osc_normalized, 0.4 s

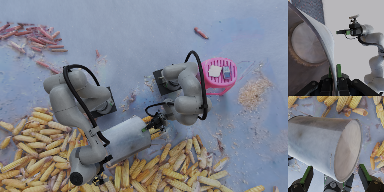R 407 -365 461, -4 20 -98, 11 -97 -20, 86. L 315 -65 277, 23 -88 41, -6 41 91, 6. Camera 307 -56 1672, -18 6 -98, 32 95 0

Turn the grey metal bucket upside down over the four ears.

[-0.159, 0.234, -0.024, 0.096, 0.006, 0.018, -1.00, -0.020, 0.159, -0.042, -0.118, -0.016, 0.000, 1.00]
